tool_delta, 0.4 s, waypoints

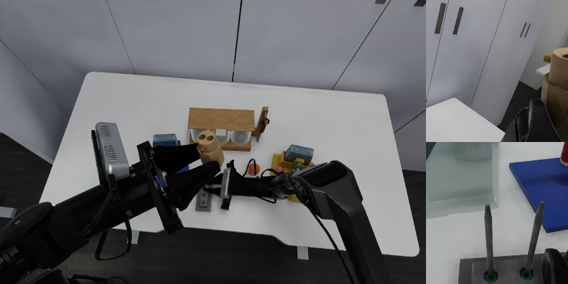R -20 820 231, -92 38 13, 15 1 99, 18. L -11 335 131, 90 -3 44, 40 -35 -85, 30. Camera 858, 0 91 42, 100 0 0

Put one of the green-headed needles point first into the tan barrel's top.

R501497503500500500499 L499499500499501500470
